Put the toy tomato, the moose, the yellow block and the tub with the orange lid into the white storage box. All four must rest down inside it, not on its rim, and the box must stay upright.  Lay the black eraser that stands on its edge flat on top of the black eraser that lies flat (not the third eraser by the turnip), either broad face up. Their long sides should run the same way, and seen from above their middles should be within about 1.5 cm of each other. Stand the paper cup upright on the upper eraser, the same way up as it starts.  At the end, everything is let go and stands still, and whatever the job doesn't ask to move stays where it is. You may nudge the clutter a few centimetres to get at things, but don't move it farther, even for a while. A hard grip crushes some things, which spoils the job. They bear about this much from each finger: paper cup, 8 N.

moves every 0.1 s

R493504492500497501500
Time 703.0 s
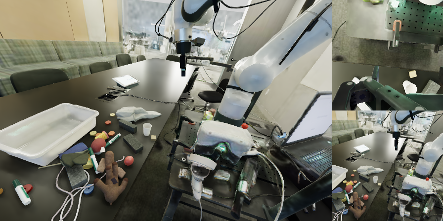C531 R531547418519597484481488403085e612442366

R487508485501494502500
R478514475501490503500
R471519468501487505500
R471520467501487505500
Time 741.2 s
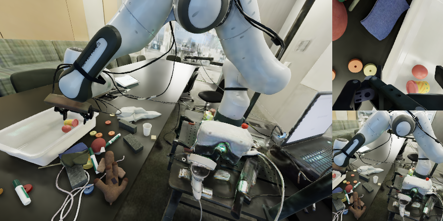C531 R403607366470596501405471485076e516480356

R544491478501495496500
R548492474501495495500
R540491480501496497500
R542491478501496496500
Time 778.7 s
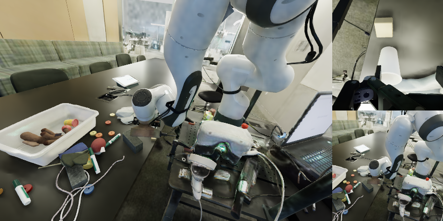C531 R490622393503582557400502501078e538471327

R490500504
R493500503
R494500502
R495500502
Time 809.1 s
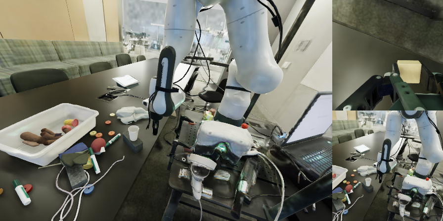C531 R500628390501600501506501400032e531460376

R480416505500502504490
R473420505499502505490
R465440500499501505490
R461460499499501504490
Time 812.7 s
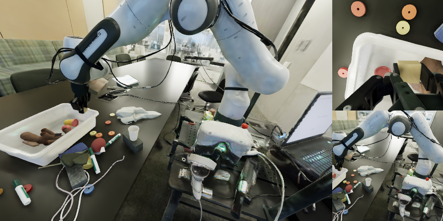C531 R402602385483599501502502400032e514482364

R448528503
R458526504
R465537505
R471548506500502501490
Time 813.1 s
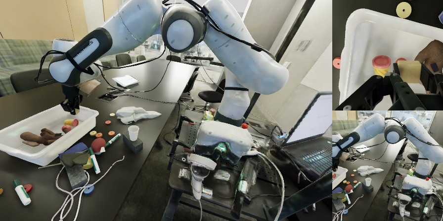C531 R390606384482598501501501400032e509495365

R474553506
R480560506
R485562506
R489560506
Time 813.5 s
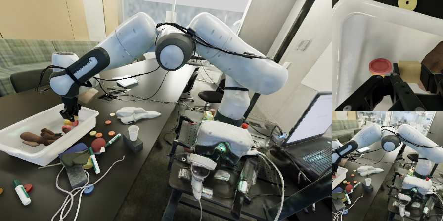C531 R387619384483598502501502400032e506508367

R491547506
R492541506
R493535506
R495533505
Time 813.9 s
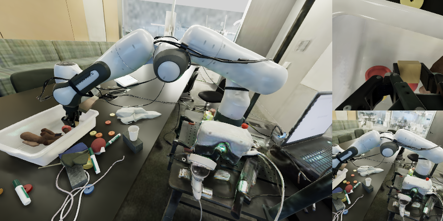C531 R385628384482598502501502400032e505518368

R496531506
R498529506
R498527506
R499525506
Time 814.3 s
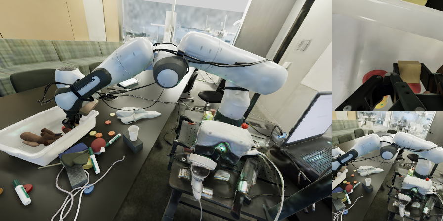C531 R384633384482598502501502400032e505523369

R500525506
R500524506
R501523506
R501520506
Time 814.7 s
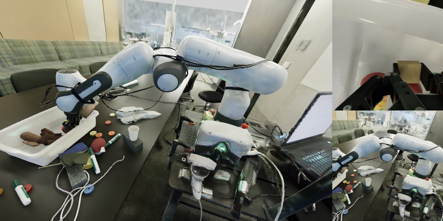C531 R384635384482598502501502400032e505527370

R501518506
R501516506499502501515
R502515506500502501515
R502514506500502500515
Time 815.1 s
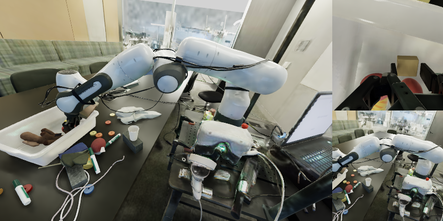C531 R384636384482598502502502400042e505528370

R502514506500502500508
R502514506
R503515507
R503516507
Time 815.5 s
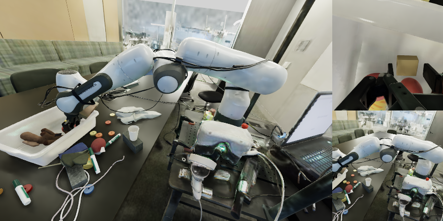C531 R384637384481598502501502400047e505528370

R503514507
R502511506e501507508
R501509505
R501508505
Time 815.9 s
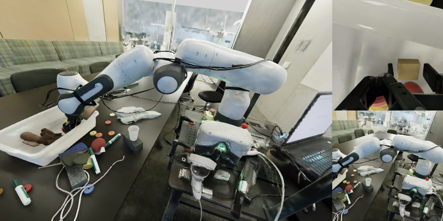C531 R384638384482598502501502400047e505530371

R501507505
R501507505
R501508505
R501508505
R501508505
R502508505
R502508505
R502508505
R502508506
R502508506
R502508506
R502508505
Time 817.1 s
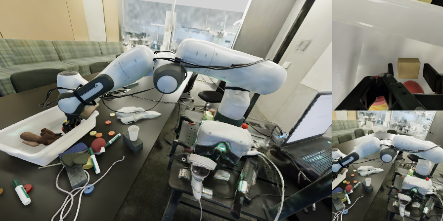C531 R384638385482598501501502400047e505530372

R502508505
R501508505
R501507504
R500506503
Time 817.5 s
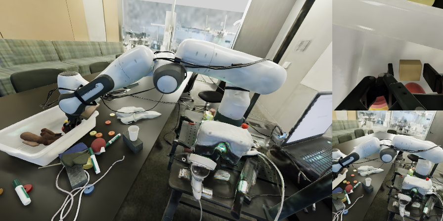C531 R384638385482598502500502400047e506530372

R500506503
R500506503
R500506503
R500506503
R500505503
R500504502
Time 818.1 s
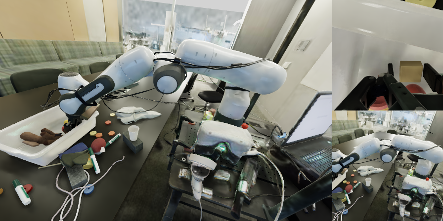C531 R385639385482598502500502400047e506530372

R499503502
R499503502
R499503502
R500503502
R500504502
R500491502
R499479502
R500459501
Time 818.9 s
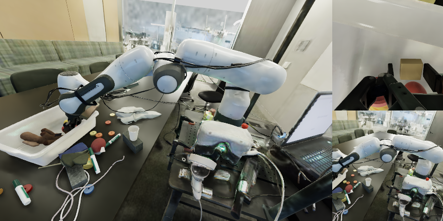C531 R384637385481598502500502400047e505528372

R502441501
R507429501500500500538
R511424499500499499538
R517426498500499497535
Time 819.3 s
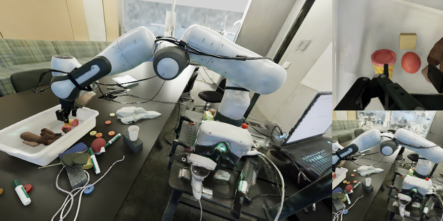C531 R380621386478598502499501400058e505517372

R521430498500499496526
R523445499500498496517
R522458500501498496508
R521476502501498496500
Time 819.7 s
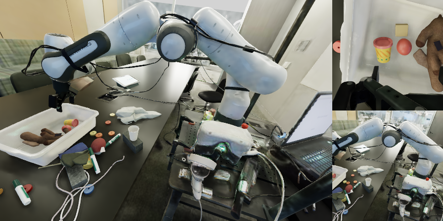C531 R380601385478598501499500400085e507502370

R520490502501499496500
R517498502502499497500
R515500502502498497500
R513499502502498498500
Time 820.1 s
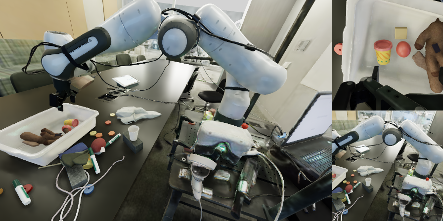C531 R382600385480598501499500400085e507499370

R512497503
R511496503
R511495503
R510495503
R510495503
R510495503
R510495503
R510495503
R510495503
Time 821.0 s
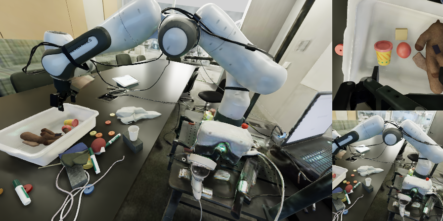C531 R382599385480598501499501400085e508498370

R510497502
R509500501
R507504501
R506507501
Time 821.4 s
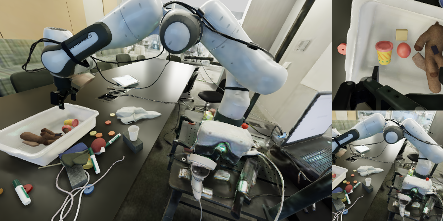C531 R384597385480598502500502400085e508496369

R504508501
R503508501
R503507501
R502507501
R502507501
R502507501
R502507501
R502507501
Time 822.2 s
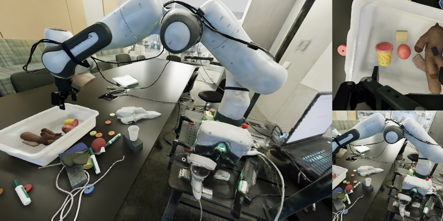C531 R384597385481598502500502400085e509495369

R502506501
R501504501
R500503500
hold
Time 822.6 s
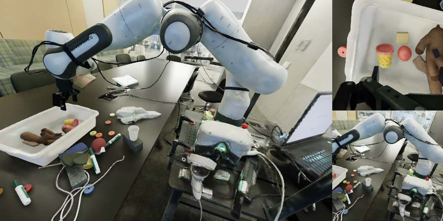C531 R385599386481598502500502400085e509495369

hold
hold
hold
hold
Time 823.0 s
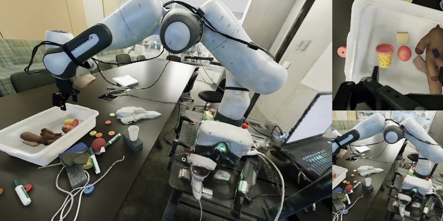C531 R385599386481598502500502400085e509495369

hold
hold
hold
hold
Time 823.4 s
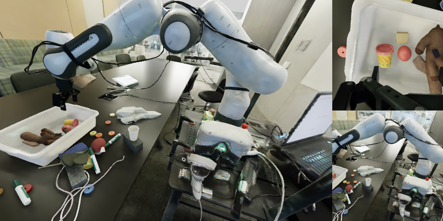C531 R385599386481598502500502400085e509495369

done
